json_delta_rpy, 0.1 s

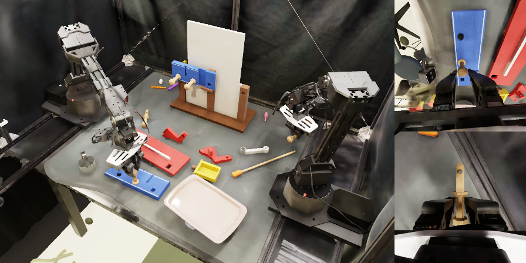R 250 -370 48, 25 -13 -96, -49 -87 -1, 12. L -211 40 75, -1 0 -100, 100 4 -1, 23. Camera -682 -461 855, 64 36 -68, 49 -87 0

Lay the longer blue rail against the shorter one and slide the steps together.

{"right": {"grip": 0.00}, "left": {"position": {"x": 0.2, "y": 0.7, "z": 8.5}, "rotation": {"roll": 0.1, "pitch": -0.1, "yaw": 0.0}, "grip": 0.00}}
